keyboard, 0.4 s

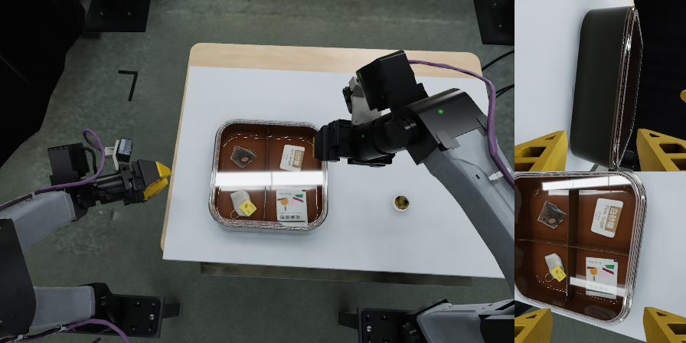R 145 589 258, -33 92 22, 94 32 4, 56. L -202 718 253, 87 35 36, 33 -94 11, 42. Camera 800, 0 94 35, 100 0 0

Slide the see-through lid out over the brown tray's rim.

R> d1 L> d7 f2 s25 k2 e2 l5
